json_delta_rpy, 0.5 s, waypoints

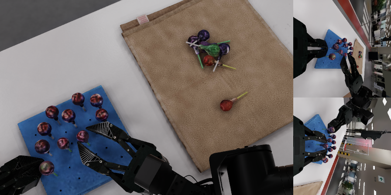R 483 40 70, 84 49 -22, 53 -83 18, 29. L 491 147 27, 29 -73 -62, -94 -34 -3, 0. Camera 236 38 745, 36 -19 -91, -46 -89 0

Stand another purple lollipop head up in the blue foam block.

{"right": {"position": {"x": -18.9, "y": -57.8, "z": 20.0}, "rotation": {"roll": 1.2, "pitch": 4.4, "yaw": -12.5}, "grip": 0.37}, "left": {"position": {"x": -7.9, "y": 6.4, "z": -16.0}, "rotation": {"roll": 1.3, "pitch": 1.7, "yaw": 0.6}}}
